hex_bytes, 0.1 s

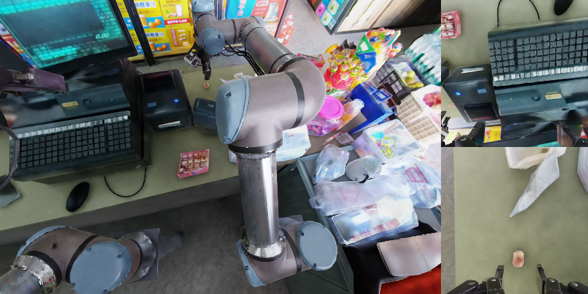R -40 671 675, 0 100 -1, 22 -1 -98, 41. L -368 328 270, -5 86 51, -100 -1 -9, 87. Camera 766, 4 92 40, 100 -5 0

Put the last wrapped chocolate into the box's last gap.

80080080080080080089A800800800800800800016
